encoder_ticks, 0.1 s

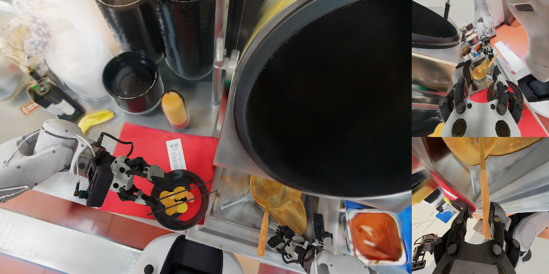R joints -119 28 80 -134 93 4 -1, 262 -199 84, 26 53 -80, -71 -46 -53, 45. L joints -7 -6 12 -118 69 -43 51, 272 129 348, -14 -98 -13, -87 19 -46, 47. Camera 256 17 872, 30 9 -95, 27 -96 0
699,2364,2963,526,3109,2094,2034,45,1971,1982,2187,706,2831,1559,2632,47

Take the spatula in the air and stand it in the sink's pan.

761,2381,2921,510,3121,2095,2047,46,1971,1982,2187,706,2831,1559,2632,48
